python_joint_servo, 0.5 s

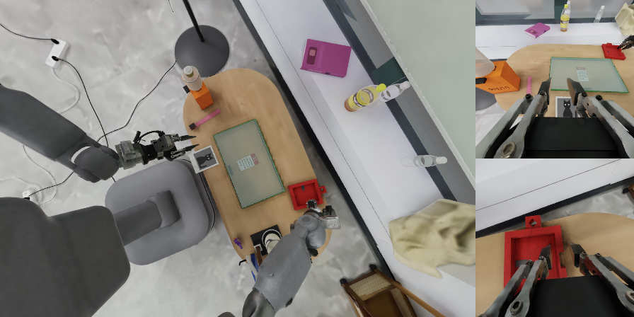R joints -12 76 -37 24 81 -26 18, 695 -245 21, 47 -6 -88, -13 -99 0, 35. L joints 86 -33 18 -126 -40 -5 -56, 299 214 212, 82 1 -57, 2 -100 0, 32. Camera 411 54 841, 2 6 -100, 93 -37 0
right.servo_j([-0.204, 1.333, -0.653, 0.415, 1.416, -0.457, 0.316])
right.gripper.move(0.035)
left.servo_j([1.497, -0.569, 0.323, -2.204, -0.697, -0.094, -0.983])
left.gripper.move(0.032)

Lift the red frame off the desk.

right.servo_j([-0.201, 1.334, -0.652, 0.412, 1.417, -0.463, 0.313])
right.gripper.move(0.000)
left.servo_j([1.376, -0.676, 0.325, -2.164, -0.734, 0.046, -0.942])
